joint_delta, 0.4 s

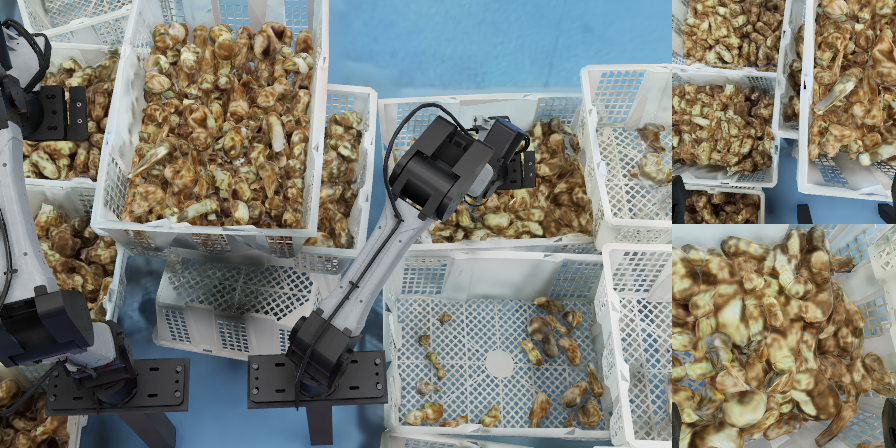R joints -40 152 86 16 0 -34, 435 -512 249, 50 -42 -76, -20 -91 37, 98. L joints 13 77 99 -83 6 11, 276 197 702, 49 1 -87, 1 -100 -1, 98. Camera -352 -164 1627, 44 -2 -90, -4 -100 0

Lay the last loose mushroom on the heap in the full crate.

done
